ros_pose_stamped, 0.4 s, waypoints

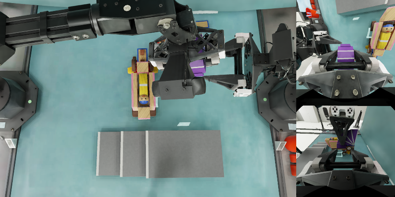R 56 -153 195, 5 98 -20, 100 -4 5, 52. L 52 -106 222, -3 -41 -91, 4 91 -41, 56. Camera -131 8 668, 21 -1 -98, 0 -100 1
right_pose: {position: {x: 0.0562, y: -0.1527, z: 0.1953}, orientation: {x: -0.550, y: -0.547, z: -0.468, w: 0.423}}
right_gripper: {position: 0.0523}
left_pose: {position: {x: 0.0518, y: -0.1059, z: 0.2221}, orientation: {x: -0.022, y: -0.977, z: 0.212, w: 0.013}}
left_gripper: {position: 0.0558}

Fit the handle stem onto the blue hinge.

right_pose: {position: {x: 0.1461, y: -0.1406, z: 0.1752}, orientation: {x: -0.497, y: -0.687, z: -0.510, w: 0.147}}
right_gripper: {position: 0.0444}
left_pose: {position: {x: 0.0079, y: -0.0682, z: 0.2180}, orientation: {x: -0.011, y: -0.990, z: 0.136, w: 0.024}}
left_gripper: {position: 0.0149}
